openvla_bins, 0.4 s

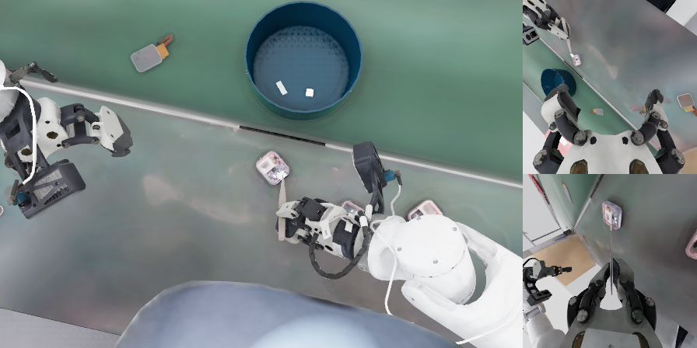R 32 54 924, -70 -22 67, 43 63 65, 4. L -217 -8 821, 48 46 74, -84 49 24, 120. Camera 983, 0 -20 -98

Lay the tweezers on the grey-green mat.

137 88 106 149 108 132 0 128 128 128 128 128 128 255
